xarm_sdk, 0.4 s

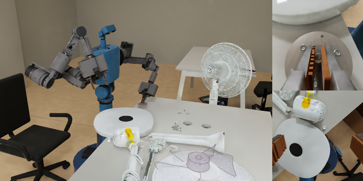R 220 -484 371, 30 4 -95, -66 -71 -24, 68. L 272 81 62, -15 -69 -71, -97 22 -1, 6. Camera 863 -1675 826, -32 88 -34, 94 34 0
right.set_servo_cartesian([220.2, -483.9, 370.9, -166.0, -11.0, -45.6])
right.set_gripper_position(850)
left.set_servo_cartesian([272.1, 80.6, 62.4, -179.4, -44.6, -103.3])
left.set_gripper_position(73)

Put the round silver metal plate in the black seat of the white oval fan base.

right.set_servo_cartesian([220.4, -483.8, 371.1, -166.1, -11.0, -45.5])
left.set_servo_cartesian([269.0, 54.0, 110.1, -179.2, -44.7, -103.6])
left.set_gripper_position(0)
